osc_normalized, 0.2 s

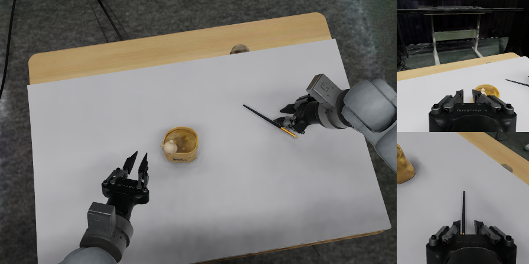R 479 -199 42, 34 37 -86, 73 -68 0, 27. L 402 131 160, 80 -34 -49, -36 -93 4, 19. Camera 97 63 1137, 32 -6 -94, -17 -99 0

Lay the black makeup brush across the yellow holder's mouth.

[0.001, 0.001, 0.002, 0.003, -0.002, -0.004, 0.49, 0.030, 0.170, 0.038, 0.027, 0.056, 0.039, 0.61]
